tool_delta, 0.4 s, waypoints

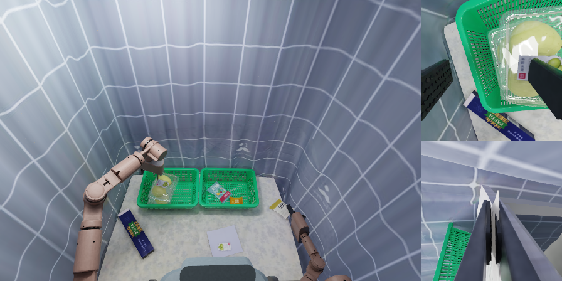R 491 1210 627, -14 21 97, 19 97 -18, 2. L -304 1020 716, -15 97 19, 95 19 -23, 82. Camera 1229, 2 72 69, 100 -3 0

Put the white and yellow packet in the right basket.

R506348534521515481498 L500500500500500500501
